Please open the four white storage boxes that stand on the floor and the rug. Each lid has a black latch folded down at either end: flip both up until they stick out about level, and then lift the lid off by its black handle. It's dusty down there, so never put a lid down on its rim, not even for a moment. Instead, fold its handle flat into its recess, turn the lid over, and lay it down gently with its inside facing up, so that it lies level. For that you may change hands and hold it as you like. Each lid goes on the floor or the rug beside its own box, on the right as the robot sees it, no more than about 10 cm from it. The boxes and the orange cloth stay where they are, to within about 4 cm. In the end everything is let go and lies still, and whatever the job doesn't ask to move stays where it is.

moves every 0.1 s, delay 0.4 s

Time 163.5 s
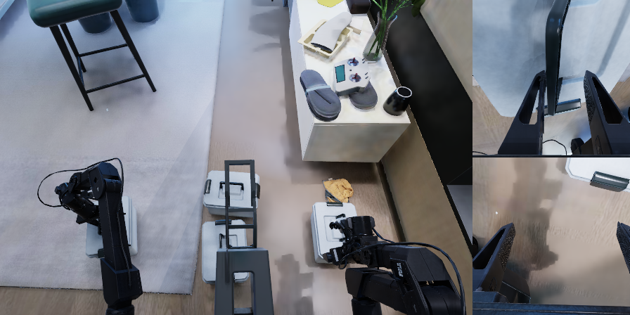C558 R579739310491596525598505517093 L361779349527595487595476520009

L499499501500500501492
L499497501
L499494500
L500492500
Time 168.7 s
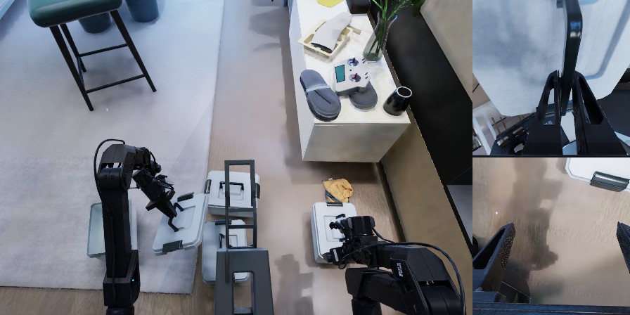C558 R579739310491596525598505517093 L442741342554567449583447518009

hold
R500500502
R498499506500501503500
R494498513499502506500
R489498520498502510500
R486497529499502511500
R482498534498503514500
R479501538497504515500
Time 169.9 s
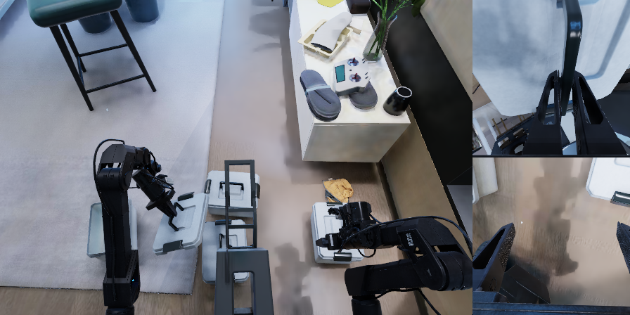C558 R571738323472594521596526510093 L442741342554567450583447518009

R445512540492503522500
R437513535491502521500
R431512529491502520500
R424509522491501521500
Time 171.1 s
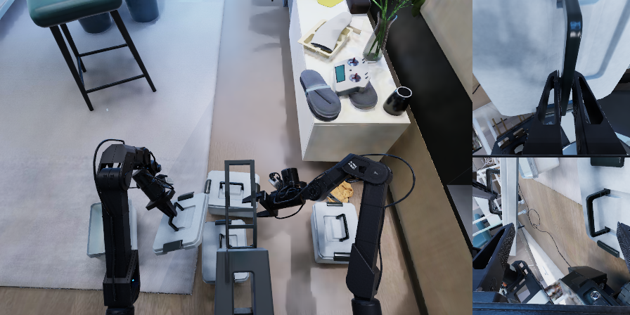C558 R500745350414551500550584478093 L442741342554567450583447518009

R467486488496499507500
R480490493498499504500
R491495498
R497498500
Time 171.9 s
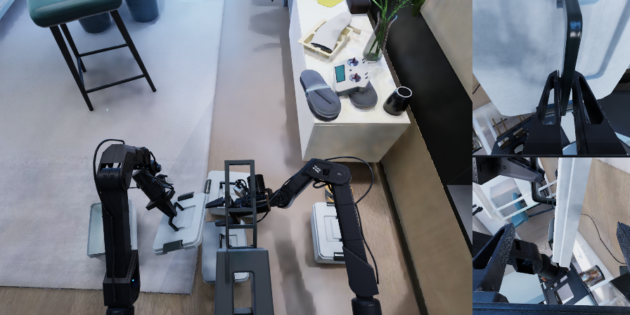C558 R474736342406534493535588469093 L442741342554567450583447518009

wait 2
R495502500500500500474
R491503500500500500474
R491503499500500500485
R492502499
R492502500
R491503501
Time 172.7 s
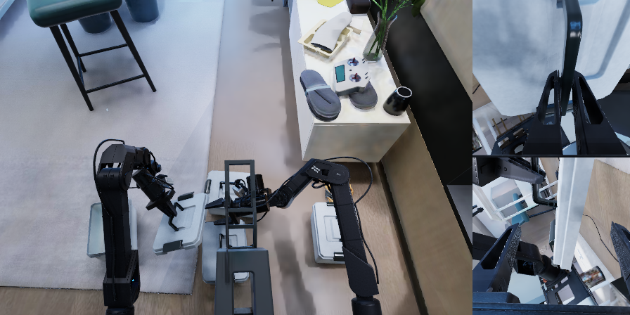C558 R472737342406534493535588469069 L442741342554567450583447518009

R494502501
R495502500
R495502500
R494502499
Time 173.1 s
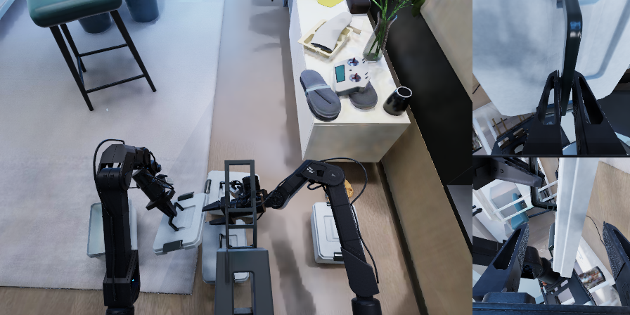C558 R469738341406534493535588469067 L442741342554567450583447518009

R494502500
R495501500
R495501500
R496501500
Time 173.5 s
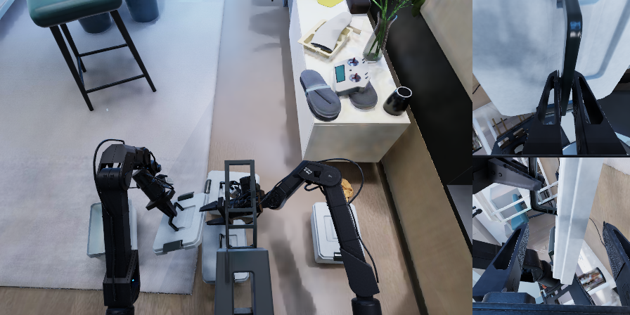C558 R467739341406534493535588469067 L442741342554567450583447518009

R496502500
R497502500
R497502500
R498501500
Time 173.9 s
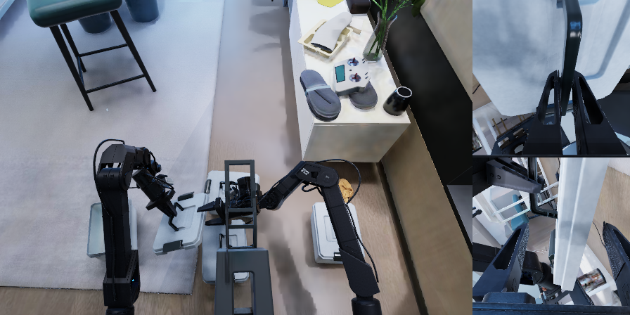C558 R465739341406534493535588469067 L442741342554567450583447518009

R498501500
R497501499
R497502499
R497502499
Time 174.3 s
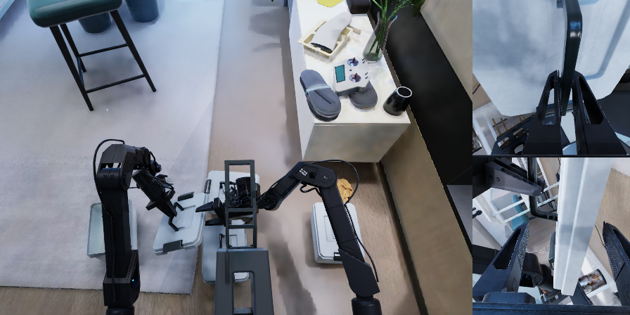C558 R464739341406534493534589469067 L442741342554567450583447518009

R497501499
R497502499
R497502499
R498501500500500500460
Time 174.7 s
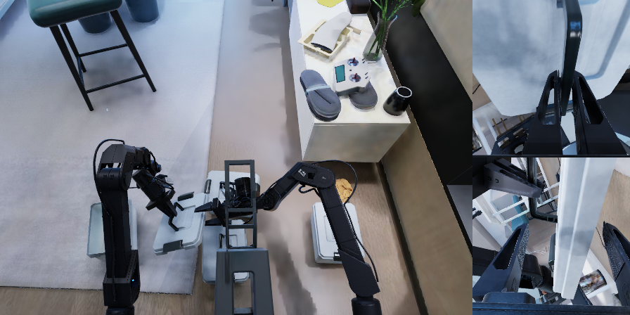C558 R463740341406534493534589469067 L442741342554567450583447518009

R499500500500500500460
R500500500500500500460
R500500500500500500465
R500500499500500500478
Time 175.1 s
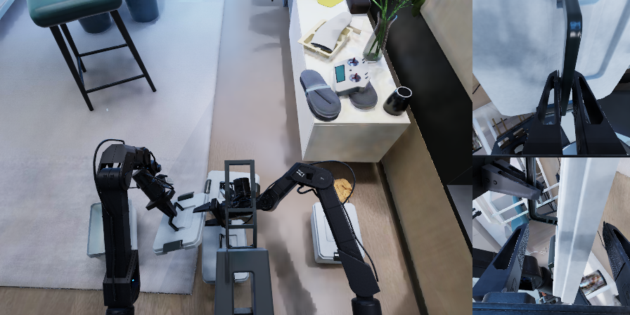C558 R462740341406534493534589469053 L442741342554567450583447518009

R500500500500500500481
R500500499500499500481
R500500499500500500481
hold
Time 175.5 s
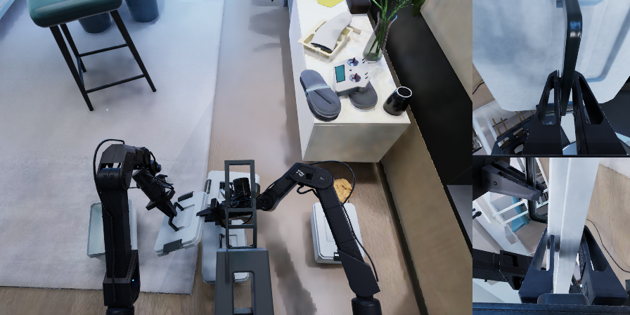C558 R462740341406534493534589469019 L442741342554567450583447518009

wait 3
L500500500500500500526
L500500500500500500526
L500500500500500500519
hold
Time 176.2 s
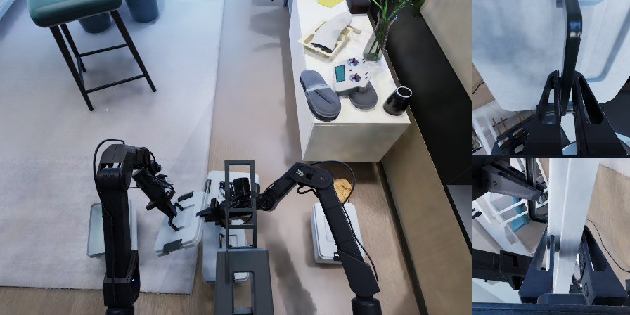C558 R462740341406534493535588469019 L442741342554568450583447518009

hold
hold
hold
hold
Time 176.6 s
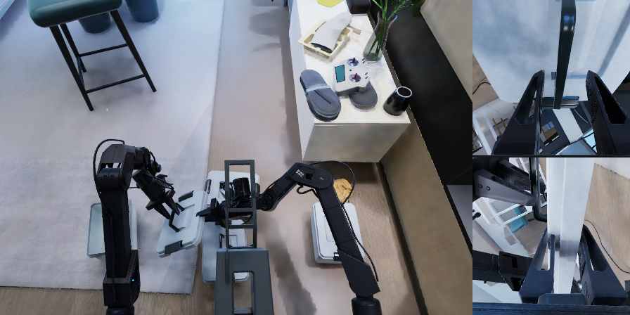C558 R462741341406535494535588469018 L442741342554568450583447518033

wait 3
L500503505500500502500
L501505509501501503500
L501507513502502503500
L501508513501502503500
L501508513501501504500
L502507513501501504500
L504505512502502504500
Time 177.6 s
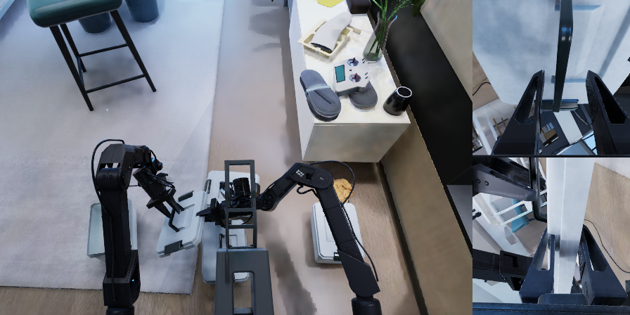C558 R462740341406534494535588469018 L442742345551570450585449516033

L506503511502502504500
L510499508501503504500
L512496506501503505500
L514494504501503505500
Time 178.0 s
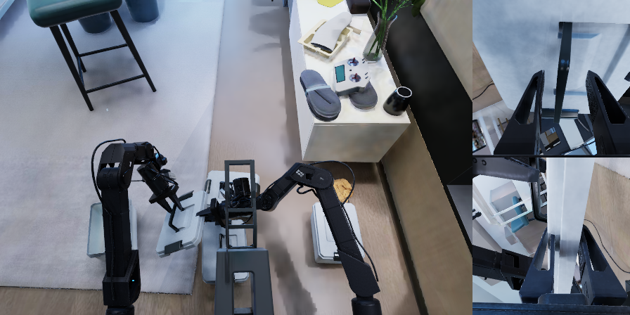C558 R462740341406534494535588469018 L442744350546574450588455514033

L514493504501503504500
L515495503501503505500
L516497502501503507500
L517500500501504506500
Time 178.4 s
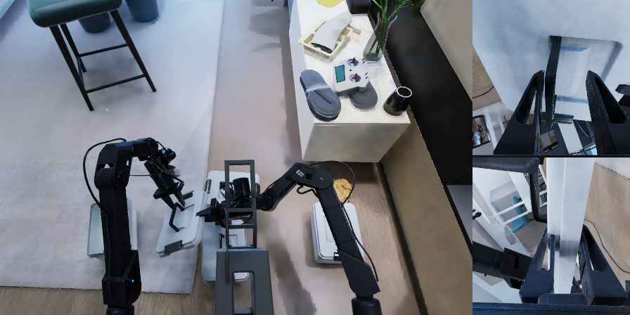C558 R462740342406534494535589469018 L445743352537578450592463511033

L518502499500504505500
L516504498500503504500
L514505498
L510505498
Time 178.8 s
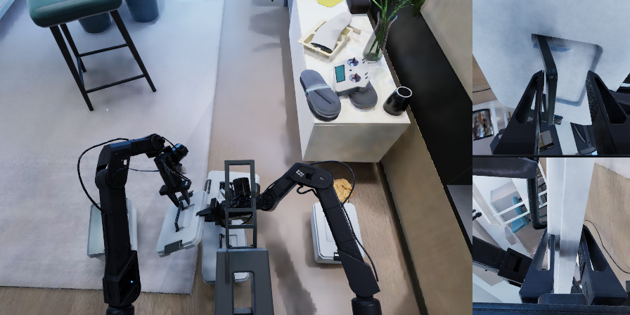C558 R462740342406534494534589469018 L450742353527582449596474508033

L508506498
L506506499
L505506498
L504506498
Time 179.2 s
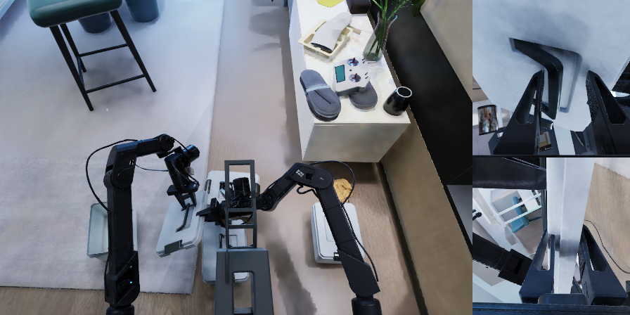C558 R462740342406534494534589469018 L454743352522583448597477505033

L505507498
L505507498
L505507499
R500499501500500500484 L503506499
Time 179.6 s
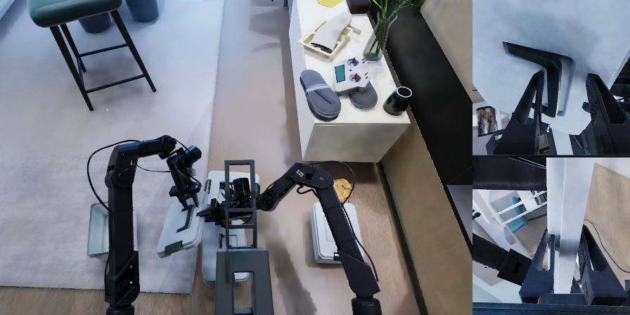C558 R462741341407535493535588468018 L456744352523583449597477505033

R501502501500500499493 L502503499
R501502501500500499492 L498497501
R500502501500500499492 L496492503
L494488505
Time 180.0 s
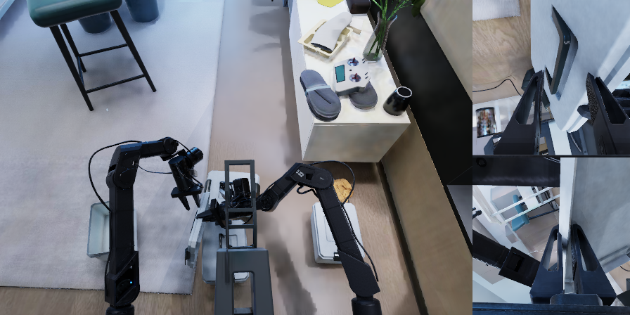C558 R462740341406534493534589469008 L457746351522583449597477505033

L494487507
L493487507
L493487507
L493487506
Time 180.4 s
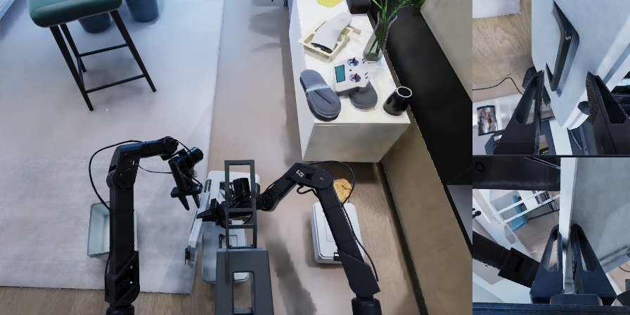C558 R461740341406534493535589469008 L456744352522582448597477505033

L493487506
L496492504
L499497503
hold
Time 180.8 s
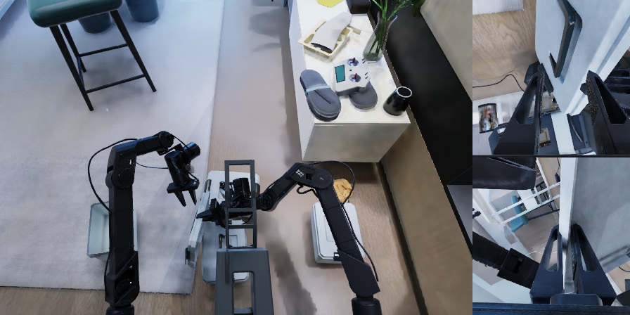C558 R462740341406535493535588469008 L453739354522582448597477505033

hold
hold
hold
R498499500500500501492 L495502498500499498500
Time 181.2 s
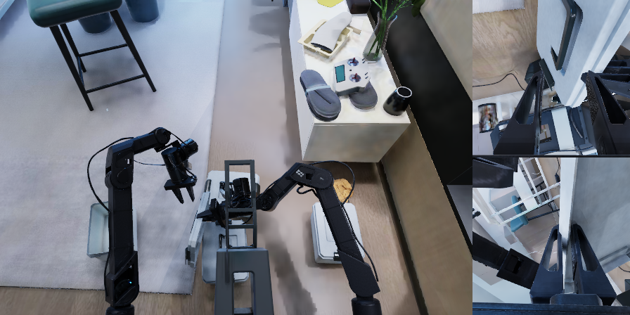C558 R462741341406535493535588469008 L452737355523583448597477505033

R495499500500500502492 L490503496501499495500
R493498500500500503492 L485504496501498495500
R493499500500500503492 L484503496501497495500
R493499500500500503492 L485505495501497495500
R493499501 L485505495501497494500
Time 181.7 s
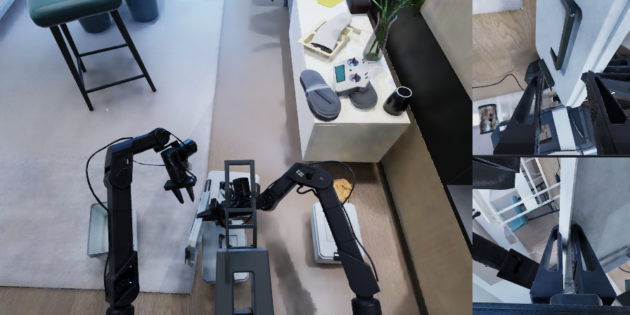C558 R461740341406534493534589469008 L451737354526582449596473505033

R492498500500500503492 L485505495501497494500
R492497500500500504492 L484506495501497495500
R492498500500500503492 L485508494501497495500
R493499500500500502492 L487509494501497495500
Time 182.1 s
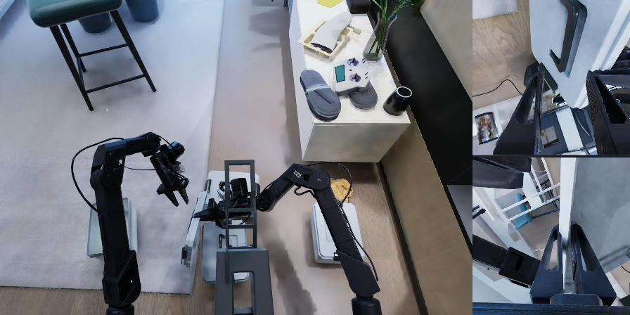C558 R458740341405531493531590469008 L447738352536579450592462506033

R496498501 L491507496501498497500
R496498500500500502492 L493507497501498497500
R495498500 L495507497501498495500
R495499499500499502492 L494508496501498496500
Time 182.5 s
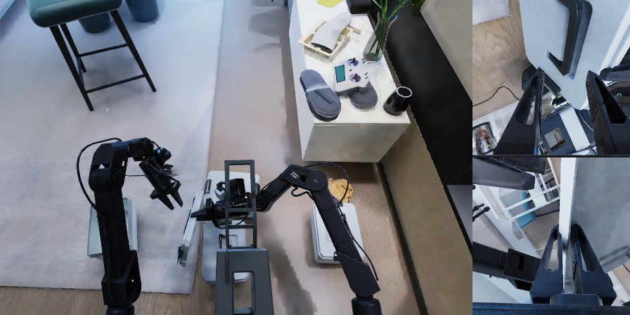C558 R456739342404527493528591469008 L442741350545576453588452508033

R495498499500499502492 L495508496501498496500
R496498500500500502492 L496509495500498496500
R496499500 L496509495500498496500
R496499499501500502492 L496508496500498497500
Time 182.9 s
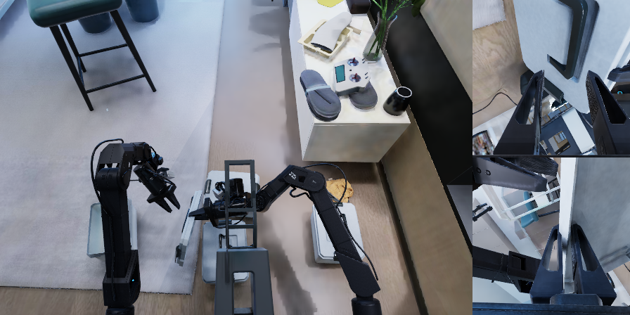C558 R454739342404525493526591468008 L440742349551573455584447508033

R496499500 L497507497500498497500
R497499501 L498507498500499497500
R497498501500500502492 L497507497500499497500
R497498500 L497506497
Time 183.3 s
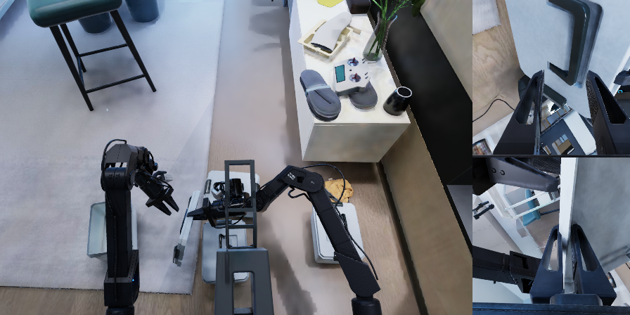C558 R453739342403524493525592468008 L439745347556570457580441510033

R497499499 L497505497500499498500
R498500499 L498504498
R498499499 L498504499500499499500
L499504499500499498500
